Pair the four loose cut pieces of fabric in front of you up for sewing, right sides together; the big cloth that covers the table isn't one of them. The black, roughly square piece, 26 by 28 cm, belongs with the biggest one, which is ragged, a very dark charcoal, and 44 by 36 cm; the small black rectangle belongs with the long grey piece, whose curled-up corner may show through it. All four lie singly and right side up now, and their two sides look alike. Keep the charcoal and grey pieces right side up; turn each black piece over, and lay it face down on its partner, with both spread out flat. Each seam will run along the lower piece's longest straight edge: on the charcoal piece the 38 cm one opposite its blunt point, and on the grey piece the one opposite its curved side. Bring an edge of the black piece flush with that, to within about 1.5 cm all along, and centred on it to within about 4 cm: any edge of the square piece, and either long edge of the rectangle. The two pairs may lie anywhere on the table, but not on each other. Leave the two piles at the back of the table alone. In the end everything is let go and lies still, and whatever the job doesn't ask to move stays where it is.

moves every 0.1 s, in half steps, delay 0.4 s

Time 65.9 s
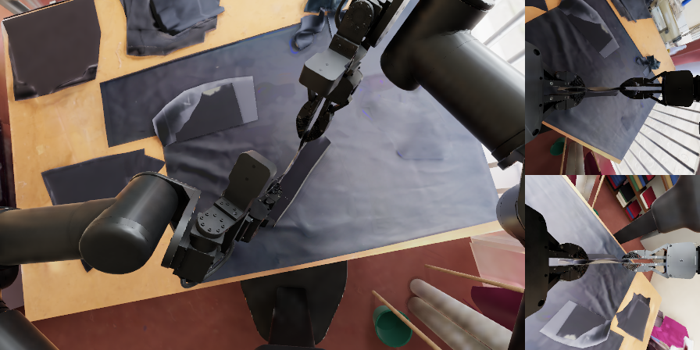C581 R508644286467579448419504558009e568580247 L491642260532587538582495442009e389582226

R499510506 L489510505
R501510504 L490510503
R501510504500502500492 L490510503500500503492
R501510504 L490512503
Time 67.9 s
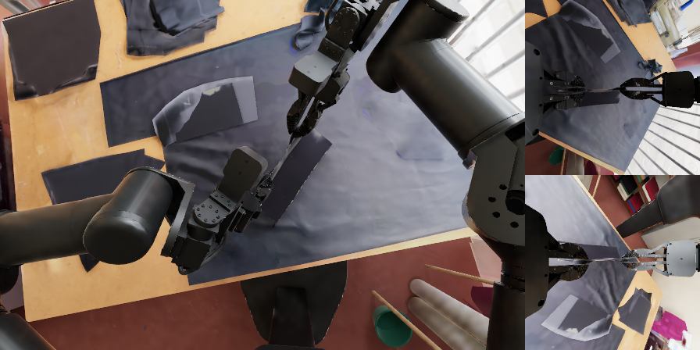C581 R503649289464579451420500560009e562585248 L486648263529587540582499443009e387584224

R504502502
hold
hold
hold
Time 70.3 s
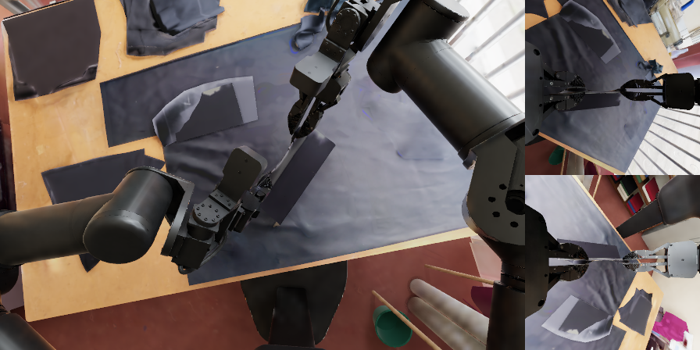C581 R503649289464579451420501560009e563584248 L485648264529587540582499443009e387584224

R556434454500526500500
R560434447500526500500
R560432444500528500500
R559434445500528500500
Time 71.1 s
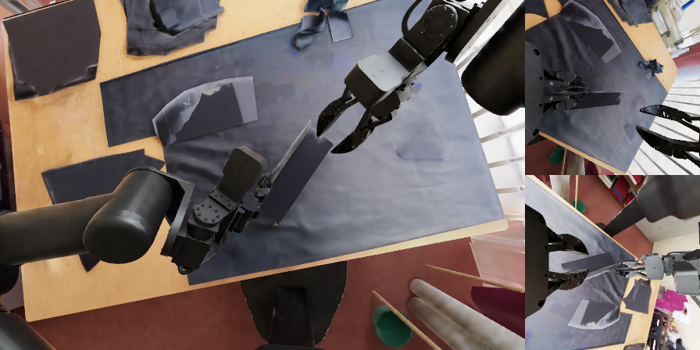C581 R522629277452580464441501581036e598560231 L485648263529587540582499443009e387584224

R495498494
R495498496
R495498496
R496498498
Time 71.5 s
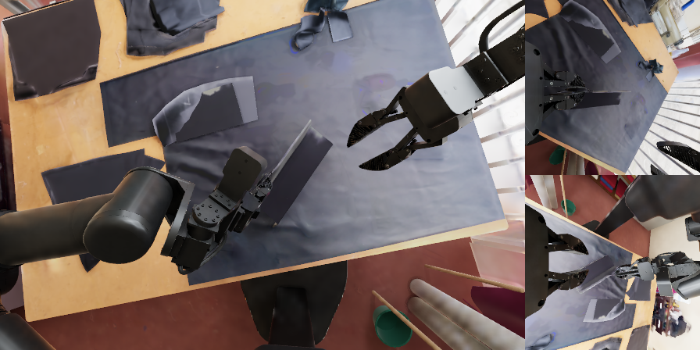C581 R529621271447580471452500588036e610555219 L485648263529587540582499443009e387584224

hold
hold
hold
L472512496501490502492
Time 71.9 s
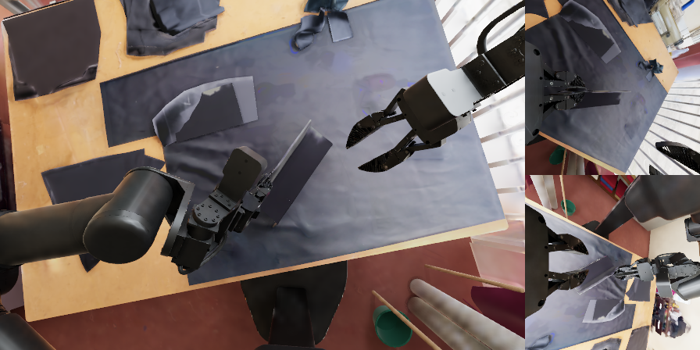C581 R529621271447580471452500588036e610555219 L485648263529587540582499443009e387584224

L444524494501482502492
L430534489498478501492
L432534488498478501492
L432534488498478501492
L432534488497478500492
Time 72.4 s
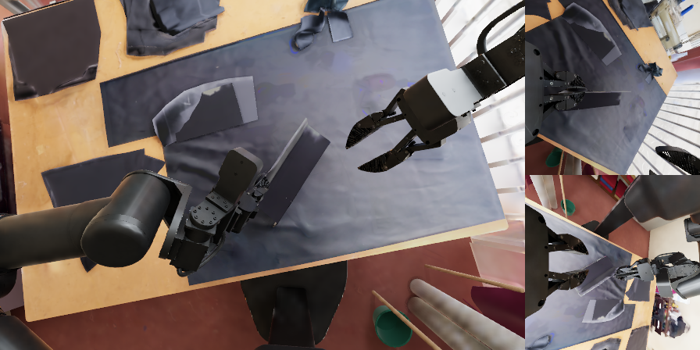C581 R529621271447580471452500588036e610555219 L482649263527587542584500446009e385584222

L431532486497478500492
L431532483497480500492
L434530484498480501492
L433530482498480501492
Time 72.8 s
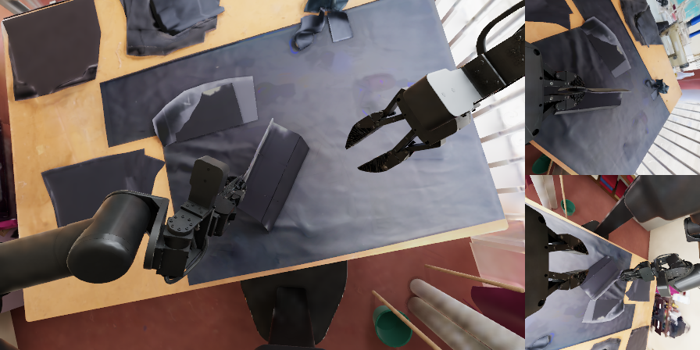C581 R529621270447580471452500588036e610555219 L466656262519587546593500462009e377587208

L433530479497482500492
L432528478497482500492
L430528479498482501492
L432528478498484501492
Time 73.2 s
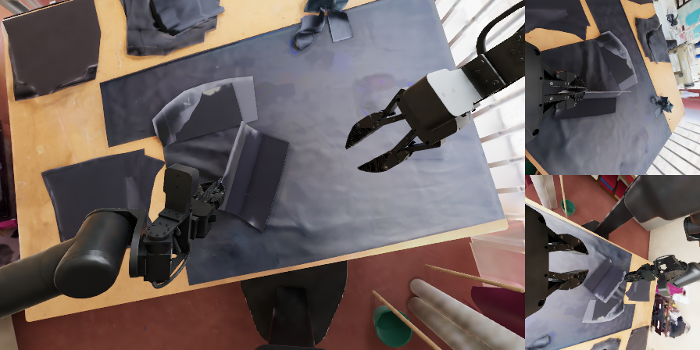C581 R529621270447580471452500588036e610555219 L452661260512587549597500476009e371587195

L434528477497484500492
L432526478499484498492
L430526479500484500492
L429526477498484501492
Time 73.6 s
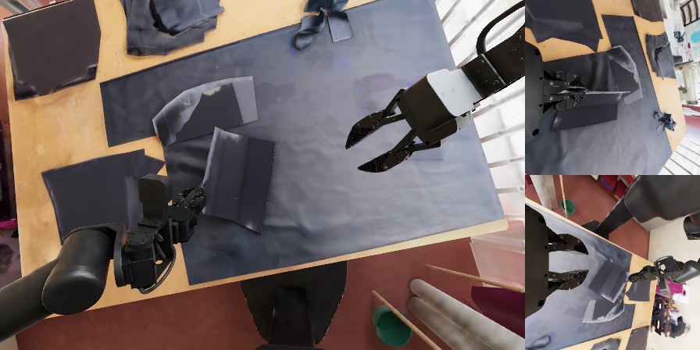C581 R529621270447580471452500588036e610555219 L440666257506587550599500487009e369586182

L429524477496488501492
L426524480498488501492
L425522482500488503492
L428524478497490502492
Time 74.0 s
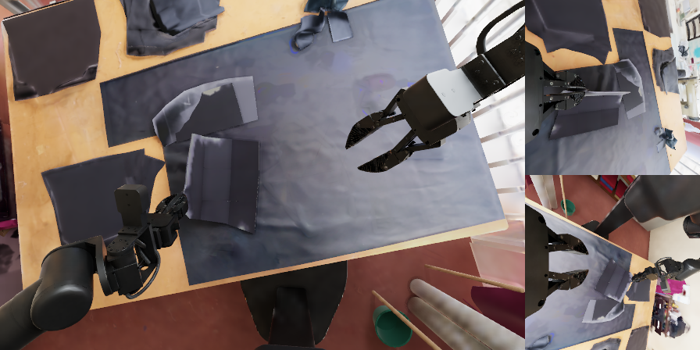C581 R529621270447580471452500588036e610555219 L427670253502586550600500497009e368583169

L426522480497494502492
L423520479498494501492
L423520479500494503492
L423520479498494504492
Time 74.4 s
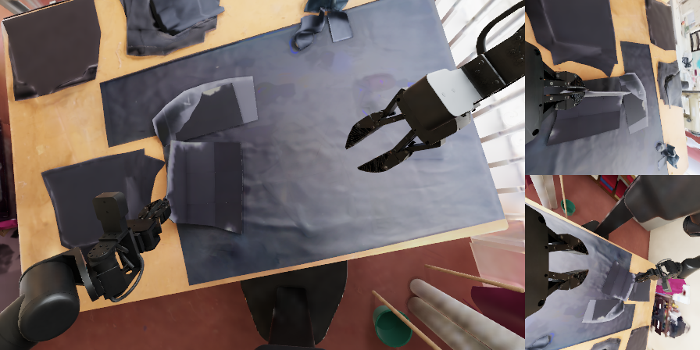C581 R529621270447580471452500588036e610555219 L413674250497587550600500504009e370580159

L426520480497494502492
L424518481497494502492
L425520478498494504492
L425520478500494503492
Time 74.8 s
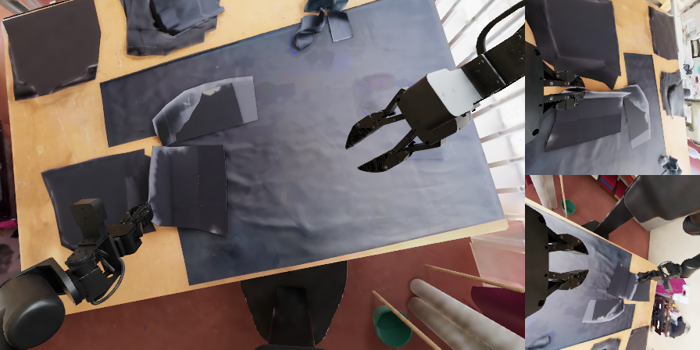C581 R529621270447580471452500588036e610555219 L399677247495586550600502507009e372577151

L425520478
L422518478497494502492
L422518478498494504492
L425518478
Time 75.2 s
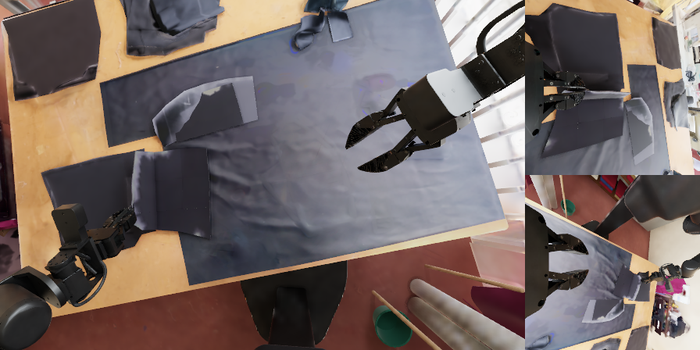C581 R529621270447580471452500588036e610555219 L385681244492587550599503510009e373576147

L424520476498494501492
L425518478498494504492
L424518481498494504492
L425520482
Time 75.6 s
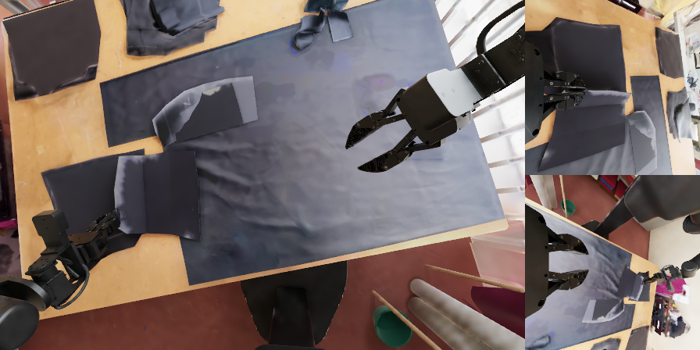C581 R529621270447580471452500588036e610555219 L368684240490586549599504512009e374575145

L425520482
L424520484498496504492
L423520486
L436516490
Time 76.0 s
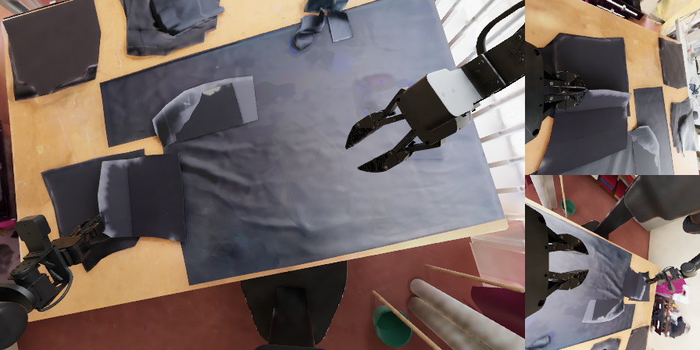C581 R529621270447580471452500588036e610555219 L354687238488586549599506515009e374575146

L434516491
L434516494500498503492
L436516494
L464510494
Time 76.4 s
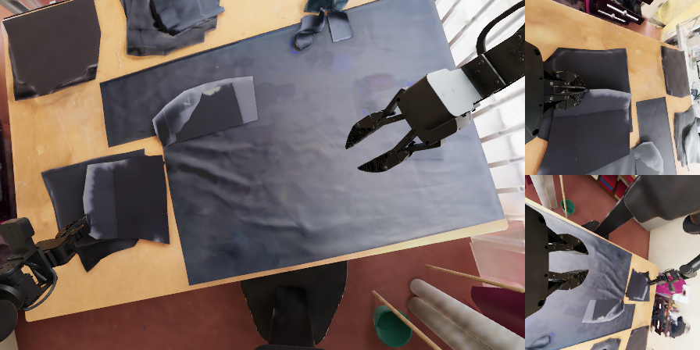C581 R529621270447580471452500588036e610555219 L340691236486586548598507516009e373577149

L469508495498498504492
L468508496
L468508496
L472508496
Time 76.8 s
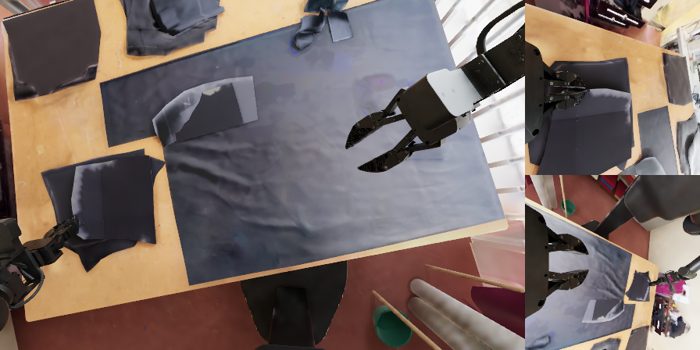C581 R529621270447580471452500588036e610555219 L330693235485586548598508516009e371579153

L479506495
L482504496
L485504496
L486504498
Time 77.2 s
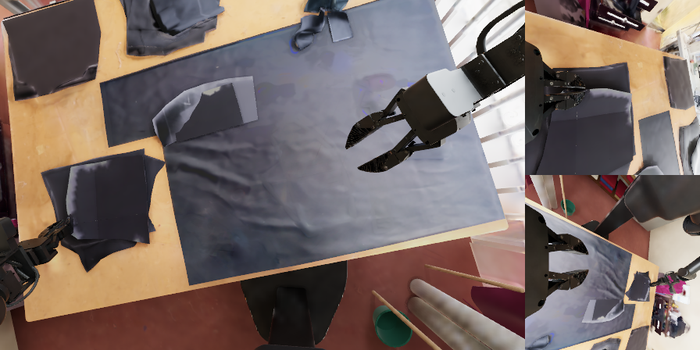C581 R529621270447580471452500588036e610555219 L325694236484586548598510516009e371580155

L488504497
L486504495
L486504495
L492502496
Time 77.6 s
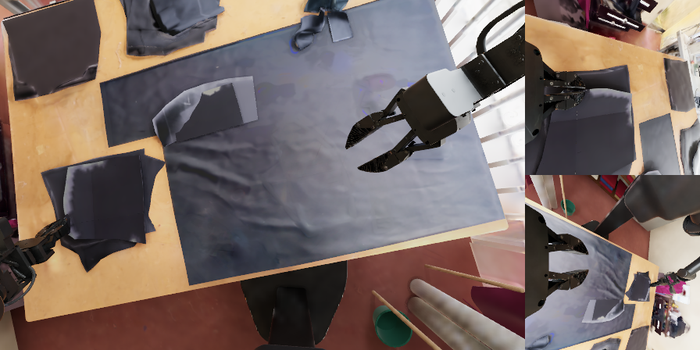C581 R529621270447580471452500588036e610555219 L322695236483586548598510516009e370581157

L495502496
L498502497
L498502497
hold
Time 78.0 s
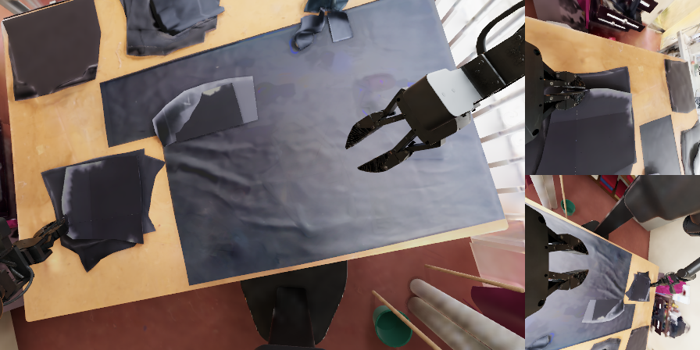C581 R529621270447580471452500588036e610555219 L320695235483586548598510516009e370581158

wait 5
L484506499
L473510500500498500492
L469510498
L482506499
L485504496500498503492
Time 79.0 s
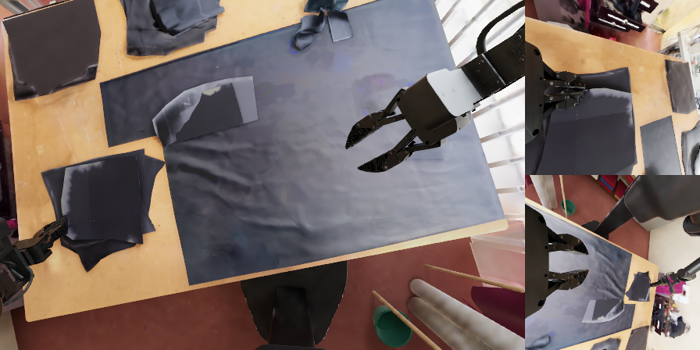C581 R529621270447580471452500588036e610555219 L319696235484586548598510517009e370582159

L486506498500496500492
L484506499
L487504499
L490504500
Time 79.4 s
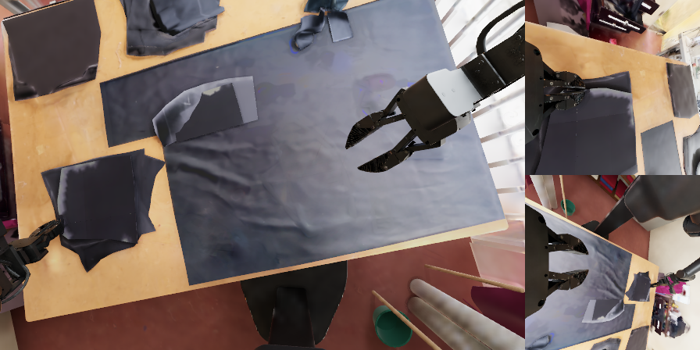C581 R529621270447580471452500588036e610555219 L314697235482586547598510518009e369583162

L490504500
L490504500
L489504498500498500492
L494502499
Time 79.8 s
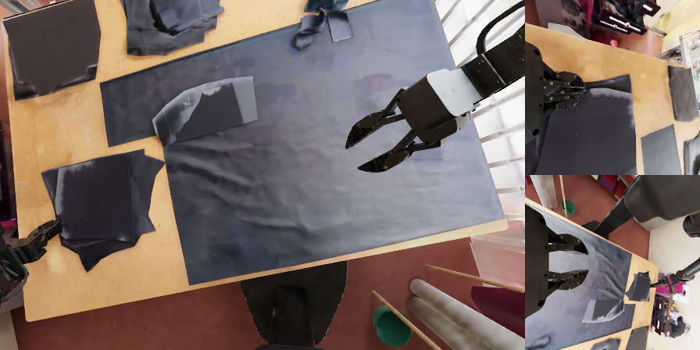C581 R529621270447580471452500588036e610555219 L312698235482586547598510519009e369584163

hold
hold
hold
hold
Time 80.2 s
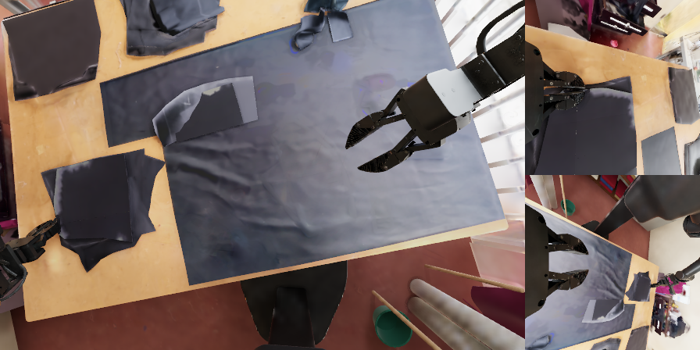C581 R529621270447580471452500588036e610555219 L310699235482586547597510520009e369585165

L500492500500500500528
L500482500500500500528
L501462492501500502523
L505446484501500502509
L505432476
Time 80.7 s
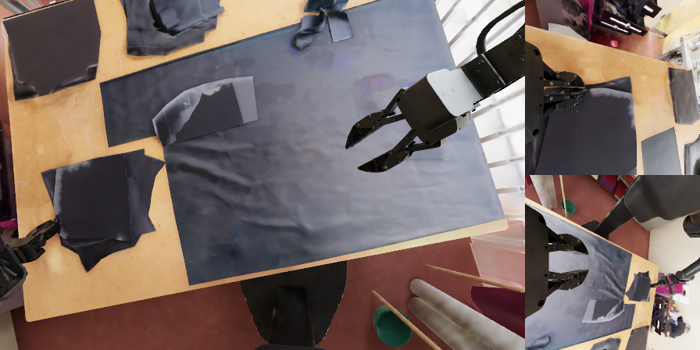C581 R529621270447580471452500588036e610555219 L310699235482586547597510520012e369584163

L505422476
L507418475
L507418475
L508420474
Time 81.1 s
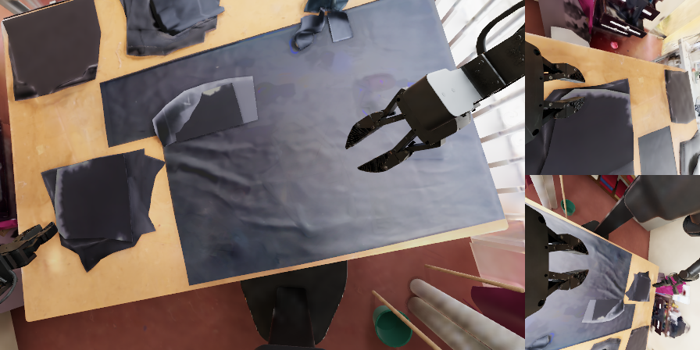C581 R529621270447580471452500588036e610555219 L310691232481586547597510521035e370581158

L507420473
L504452485
L500484497
hold
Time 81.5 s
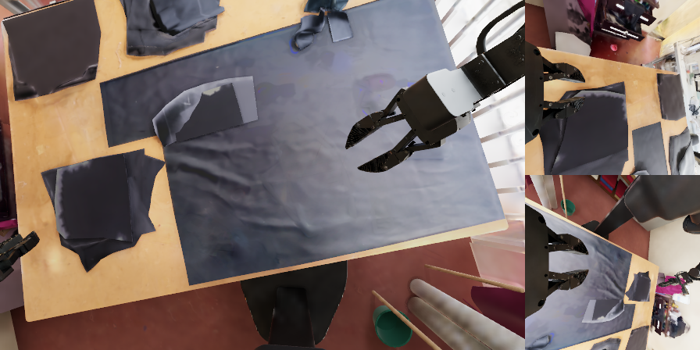C581 R529621270447580471452500588036e610555219 L312675226481586547597510521035e374573147

hold
hold
hold
hold
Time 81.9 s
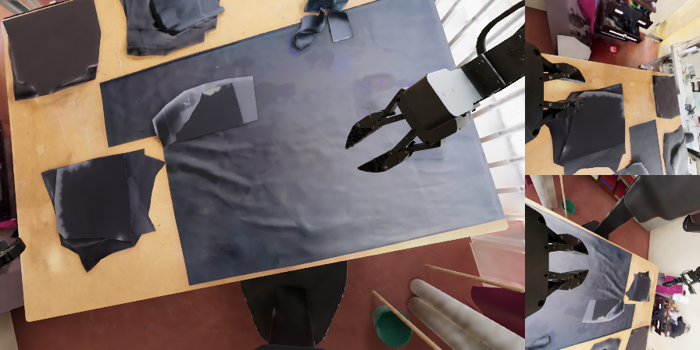C581 R529621270447580471452500588036e610555219 L312667224481586547597510521035e376569143

hold
hold
hold
hold
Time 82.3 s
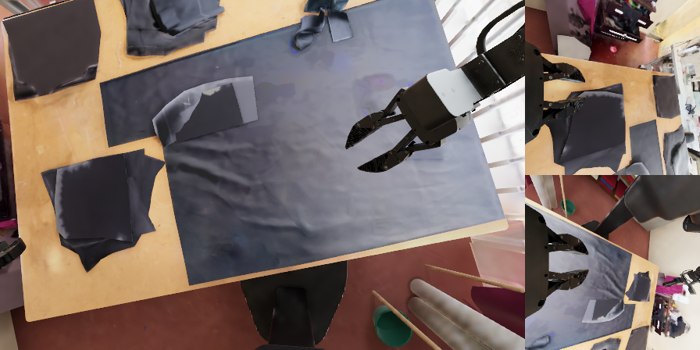C581 R529621270447580471452500588036e610555219 L312667224481586547597511521035e376569143

hold
hold
hold
hold
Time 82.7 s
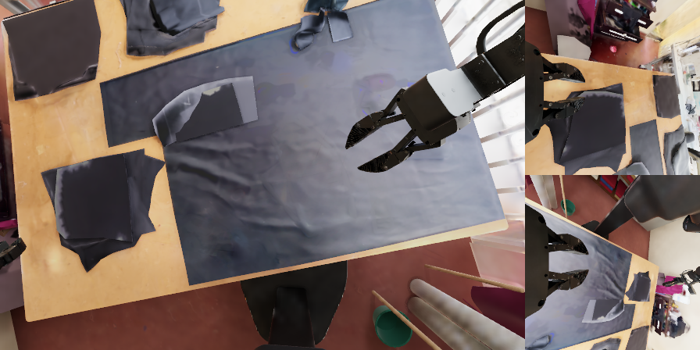C581 R529621270447580471452500588036e610555219 L312667224481586547597511520035e376569143

done
